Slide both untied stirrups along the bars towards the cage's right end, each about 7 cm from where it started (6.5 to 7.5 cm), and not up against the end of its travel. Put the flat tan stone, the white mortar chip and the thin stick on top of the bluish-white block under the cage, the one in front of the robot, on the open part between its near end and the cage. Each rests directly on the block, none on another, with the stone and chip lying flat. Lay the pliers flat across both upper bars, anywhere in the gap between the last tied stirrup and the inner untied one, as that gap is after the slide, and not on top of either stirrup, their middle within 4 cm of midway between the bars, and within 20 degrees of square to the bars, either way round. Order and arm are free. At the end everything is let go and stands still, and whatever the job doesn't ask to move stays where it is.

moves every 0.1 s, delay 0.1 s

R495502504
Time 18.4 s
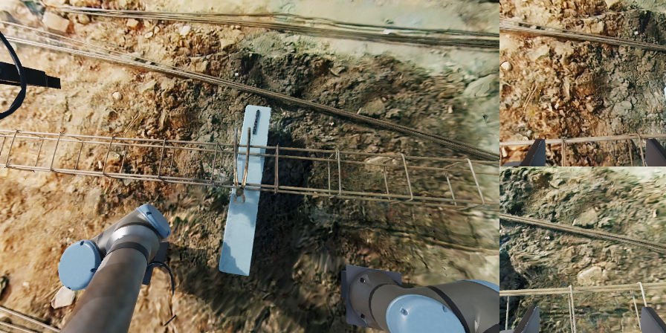C572 R612586293508588546599500483088 L385583329508588548599500484087

R479507516498499502500
R456515532495497505500
R430525544491496507500
R405533549489495507500
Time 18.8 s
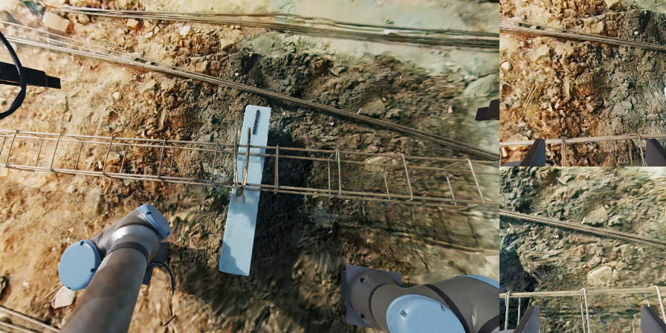C572 R603589300504590543599503485088 L385583329508588548599500484087

R383542546487495506500
R365551536486495505500
R354559520484495503500
R403540507490497502500
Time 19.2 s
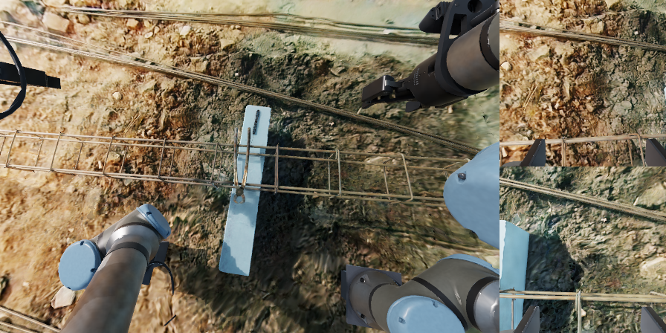C572 R560605316495596527599508490088 L385583329508588548599500484087

R403542495490497500500
R393550481490497499500
R406545482490497498500
R417543474492498497500
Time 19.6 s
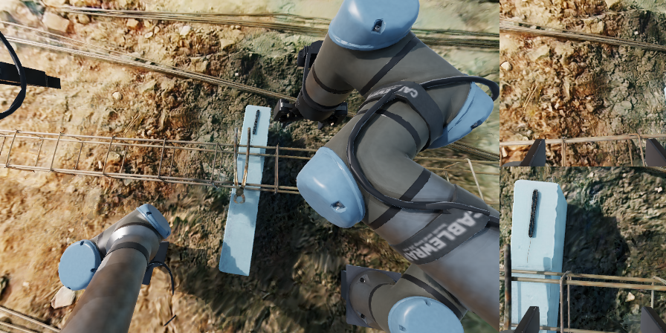C572 R520623315494599513599507493088 L385583329508588548599500484087

R418545466492498496500
R401557452491497495500
R429544458493498496500
R457528472496499497500
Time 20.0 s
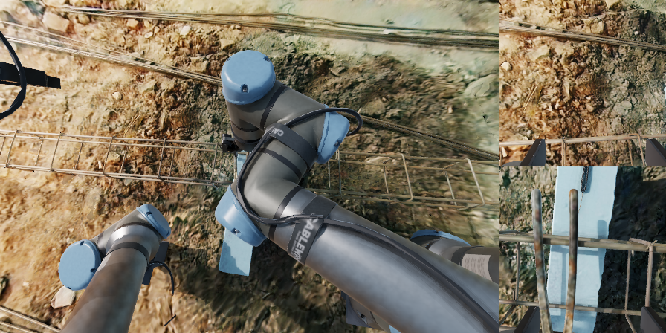C572 R490640302498600503600502495088 L385583329508588548599500484087

R481513487
R495503497
hold
hold
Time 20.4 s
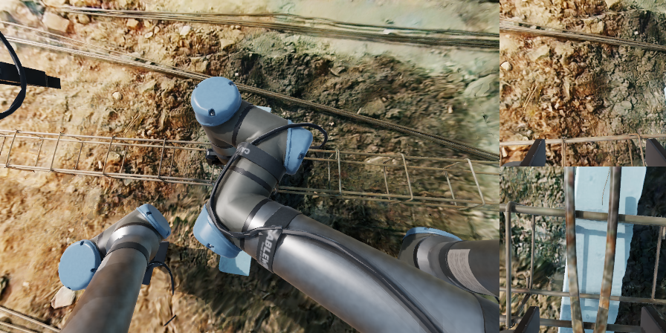C572 R482645297500600500600500496088 L385583329508588548599500484087

hold
R499512501
R499533501
R501543501
R502528500
R502509500
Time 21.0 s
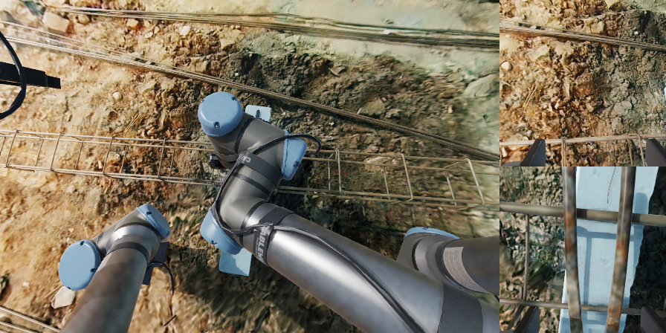C572 R482655298500600500600500496088 L385583329508588548599500484087

hold
hold
hold
R501500500500500500460
R501500500500500500460
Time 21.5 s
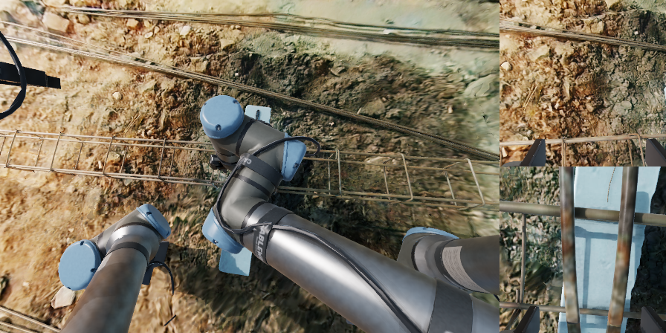C572 R482656298500600500600500496087 L385583329508588548599500484087

R500500500500500500460
R500499500500500500460
R500499500500500500460
R500499500500500500460
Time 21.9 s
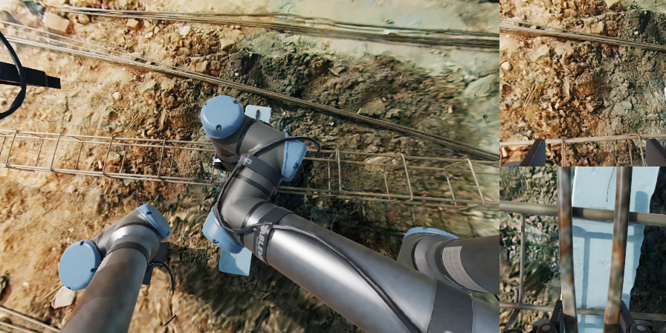C572 R482656298500600500600500496043 L385583329508588548599500484087

R499500500500500500461
R499500500500500500460
R499500500500500500460
hold
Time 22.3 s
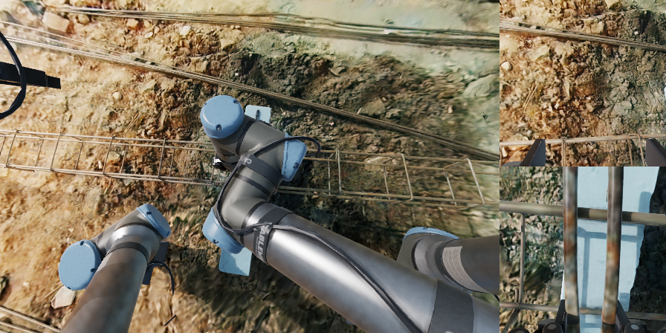C572 R482656298500600500600500496040 L385583329508588548599500484087

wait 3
R500494500
R500488500
R500483500
R500482500
R500482500
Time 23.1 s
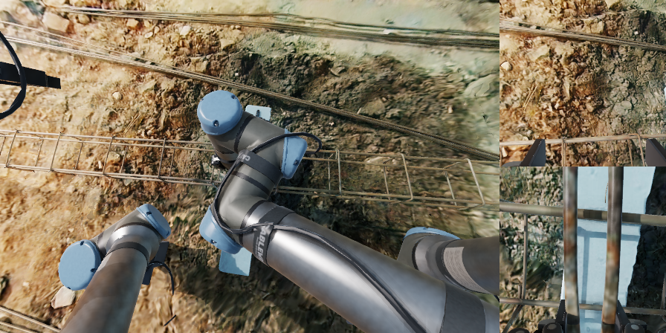C572 R482652298500600500600499496040 L385583329508588548599500484087

R500483500
R500489500
R500494500
hold
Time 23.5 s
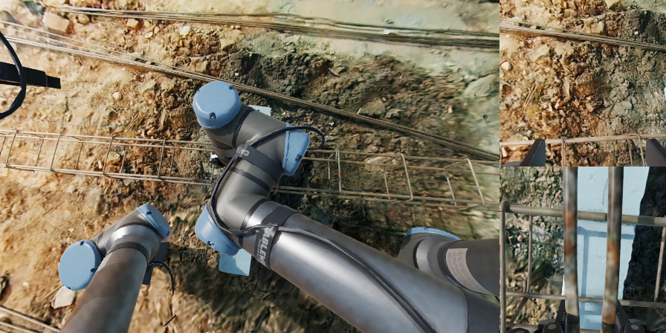C572 R482648298500600500600500496040 L385583329508588548599500484087

hold
hold
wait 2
R513498504
R550493514500501500490
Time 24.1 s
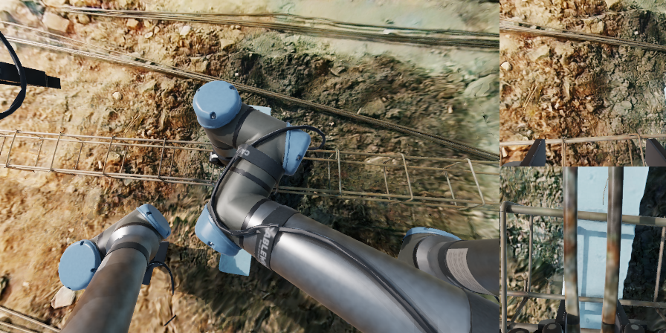C572 R483647298500600500600500496040 L385583329508588548599500484087

R602489521500502500490
R644487518500503500490
R602493508
R608497495500502500490
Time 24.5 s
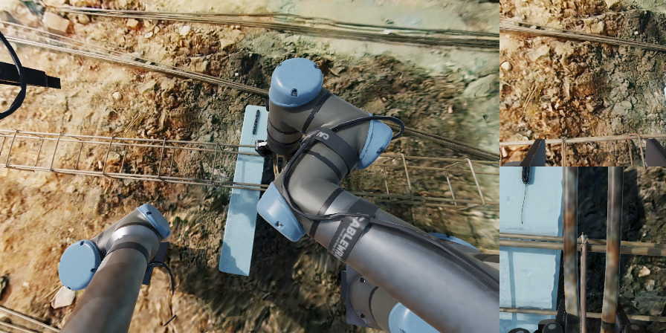C572 R519643303500600500600500493040 L385583329508588548599500484087

R618504481500502500490
R604503482
R584507475500502500490
R572509471
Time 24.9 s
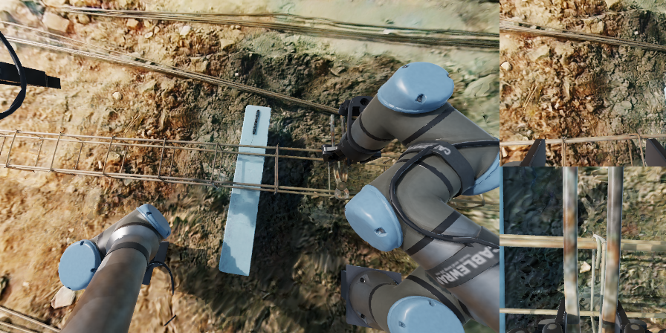C572 R555644297500600500600500491040 L385583329508588548599500484087

R573510469500502500490
R531506485
R508503496
hold
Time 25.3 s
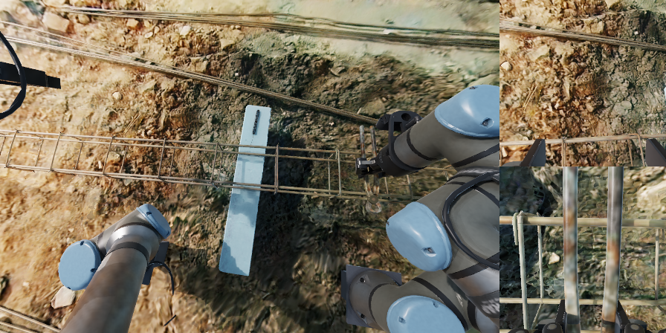C572 R574646288499600500599501489040 L385583329508588548599500484087

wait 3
R500510500
R500526500
R500533500
R500521500
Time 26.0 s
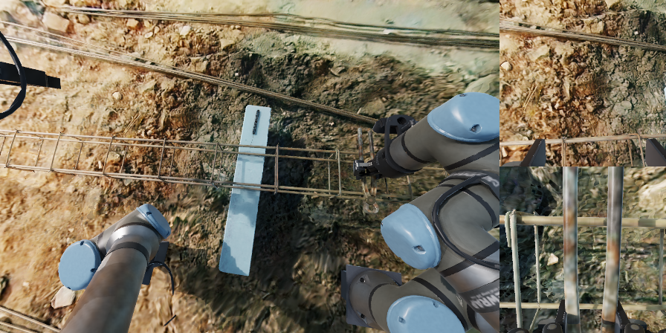C572 R574652288500600500599500490040 L385583329508588548599500484087

R500506500
hold
hold
hold
R500500500500500500514
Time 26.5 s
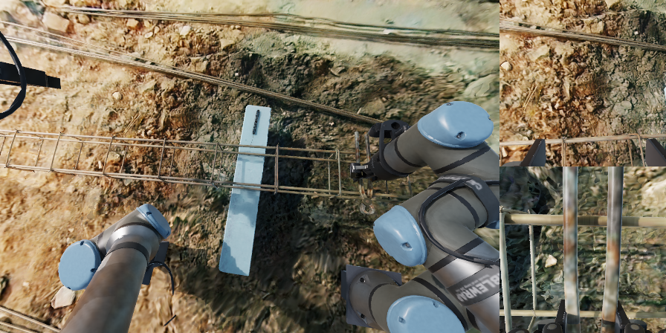C572 R574655288500600500599500490040 L385583329508588548599500484087

R500499500500500500514
R500499500500500500514
R500499500500500500511
R500494500
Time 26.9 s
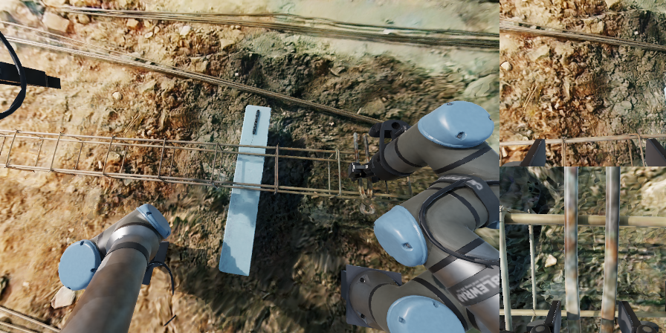C572 R574655288500600500599500490054 L385583329508588548599500484087

R500488500
R500483500
R500483500
R500483500
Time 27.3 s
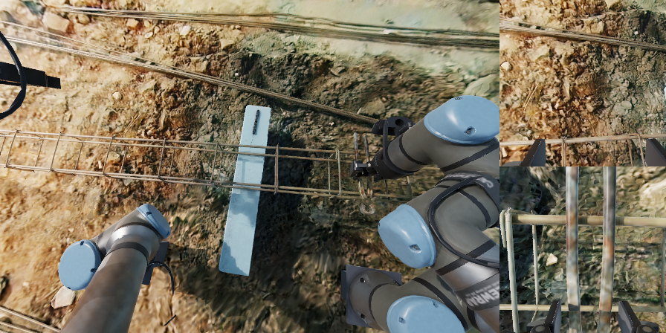C572 R574651288500600500599500490054 L385583329508588548599500484087

R500484500
R500488500
R500494500
hold
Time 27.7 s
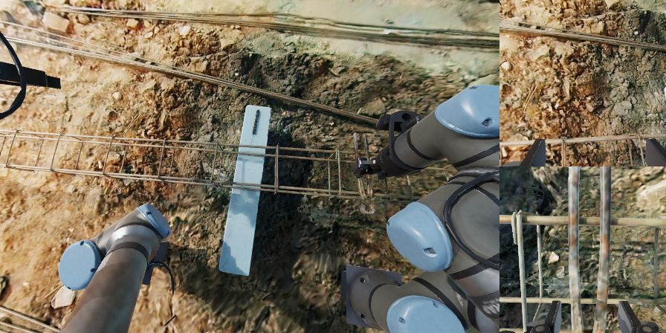C572 R574646288500600500599500490054 L385583329508588548599500484087

hold
hold
R506500503
R523500508500499500500
R545500514500498500500
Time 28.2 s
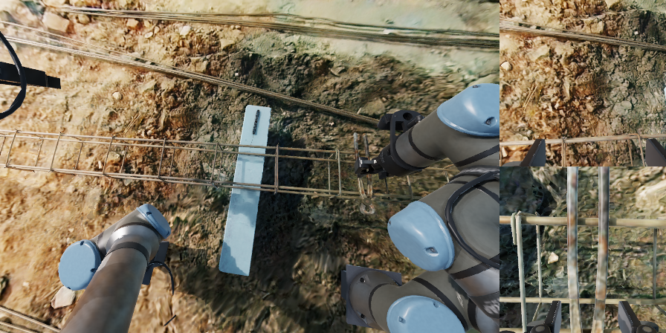C572 R576645289500600500599500490054 L385583329508588548599500484087

R563501515500496500500
R570502513500496500500
R564502507500496500500
R544502503
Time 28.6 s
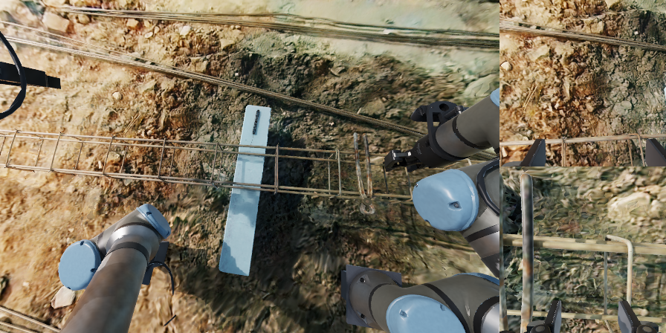C572 R598646293500600500600500494054 L385583329508588548599500484087

R520501501
R505501501
hold
hold
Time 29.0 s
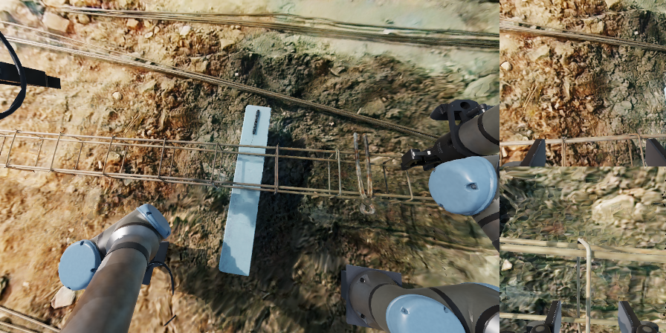C572 R606646293500600500600500495054 L385583329508588548599500484087

hold
R500511500
R500531500
R500540499
R500527498
R500509499
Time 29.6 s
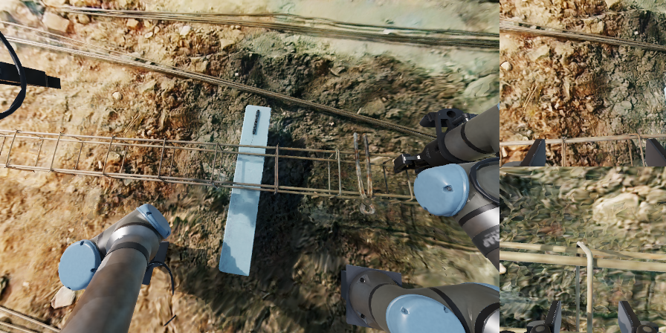C572 R606655293500600501600500495054 L385583329508588548599500484087

hold
hold
hold
R500501499499500500460
R500501499499500500460
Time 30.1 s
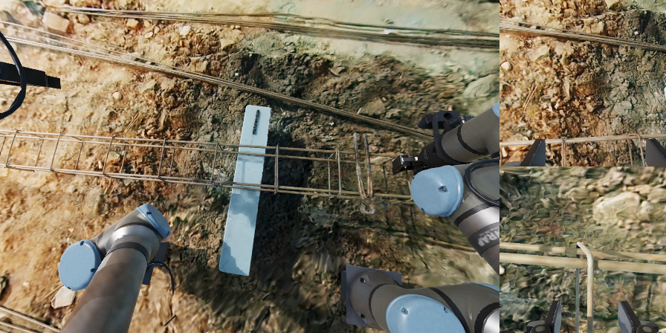C572 R606656293500600500600500495054 L385583329508588548599500484087

R500500499500500500460
R500499501501500500463
R500499500500500500478
R500500500500500500486
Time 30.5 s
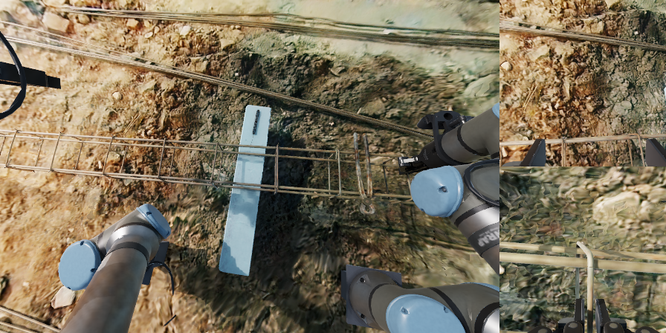C572 R606656293500600500600500495009 L385583329508588548599500484087

R500500499500500500495
R500500500500500500495
R500500500500500500495
hold
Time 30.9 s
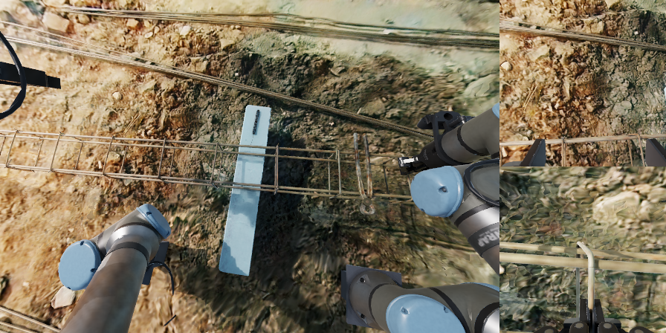C572 R606656293500600500600500495006 L385583329508588548599500484087

hold
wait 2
R506500500
R512500499
R517500499
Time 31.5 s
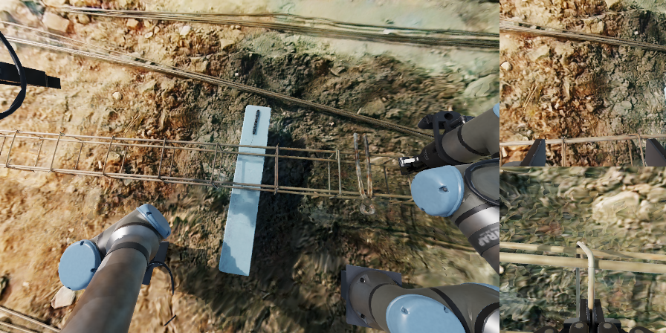C572 R607656293500600500600500495006 L385583329508588548599500484087

R516500499
R510500499
R509500499
R509500499
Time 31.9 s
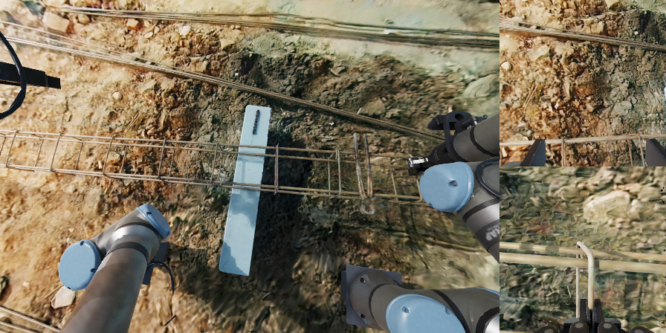C572 R612656292500600500600500495006 L385583329508588548599500484087

R512500499
R511500500
R510500500
R509500500
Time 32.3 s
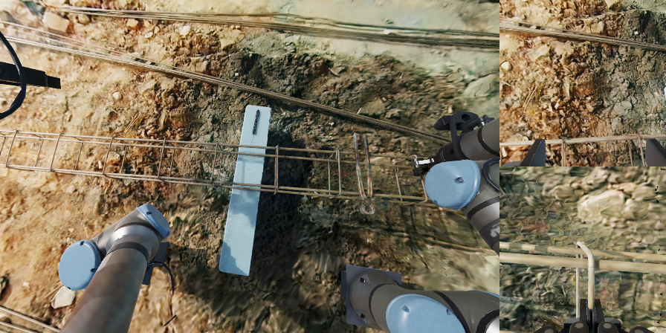C572 R615656292500600500600501495006 L385583329508588548599500484087

R507500500
R507500500
R506500500
R506500500
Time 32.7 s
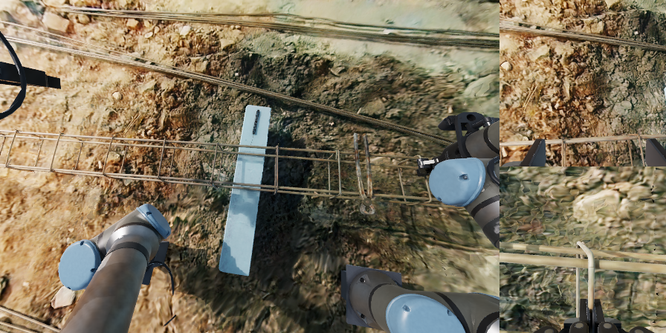C572 R618656292500600500600501495006 L385583329508588548599500484087

R505500500
R505500500
R505500500
R505500500
